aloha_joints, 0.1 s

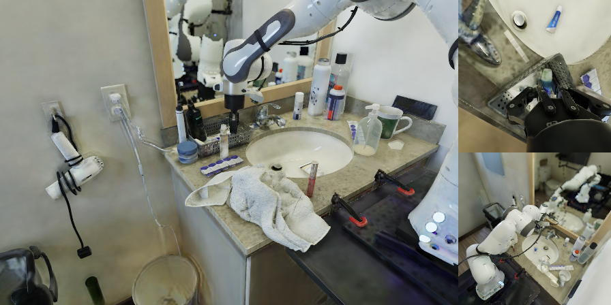R joints -12 53 24 -87 -14 130 -42, 665 116 22, -12 12 -99, -81 56 17, 30. Camera -99 622 503, 72 -46 -51, -54 -84 -1
[-0.204, 0.924, 0.412, -1.516, -0.247, 2.261, -0.739, 0.34]

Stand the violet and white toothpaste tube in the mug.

[-0.206, 0.926, 0.413, -1.520, -0.245, 2.273, -0.741, 0.00]
